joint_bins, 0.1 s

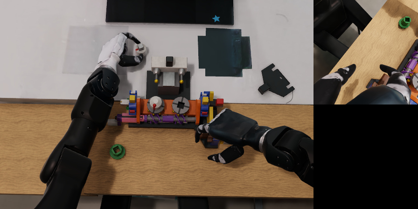R joints -65 -54 75 -12 5 2 18, 382 -97 135, -34 42 -84, 76 65 2, 41, tips 11 89 164, 11 150 178, -5 100 117, -19 108 113, -38 117 111. L joints -61 7 -13 70 16 9 0, 673 93 38, 30 -72 -62, 94 32 9, 29, tips 10 102 158, 11 156 162, 26 112 111, 34 109 111, 57 108 108. Camera 119 -9 1117, 35 3 -94, 10 -100 0

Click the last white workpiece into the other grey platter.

128 128 128 128 128 128 128 186 128 128 128 128 128 128 128 128 128 128 128 128 128 128 128 129 130 127 116 129 139 123 48 128 128 128 128 128 128 128 128 128 128 128 128 128 128 128
